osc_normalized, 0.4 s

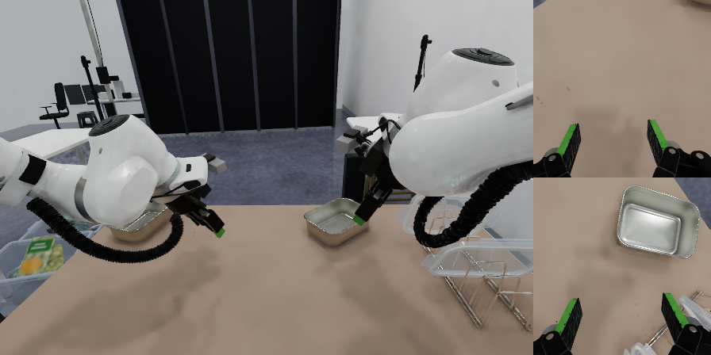R 475 -231 181, 41 19 -89, 74 -64 20, 90. L 521 141 110, 38 -24 -89, -60 -80 -4, 79. Camera -35 -45 502, 91 6 -42, 4 -100 -6

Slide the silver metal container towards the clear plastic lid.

[0.025, -0.140, 0.175, -0.090, 0.048, 0.179, -0.99, 0.185, -0.318, 0.042, -0.046, 0.043, -0.093, -0.55]
